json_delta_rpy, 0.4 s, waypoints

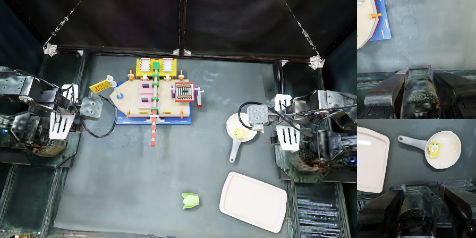R 13 -276 233, 1 16 -99, 100 0 1, 47. L 8 276 236, -1 -16 -99, -100 0 1, 28. Camera -208 -18 899, 35 2 -94, 6 -100 0

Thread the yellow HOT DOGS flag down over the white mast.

{"done": true}
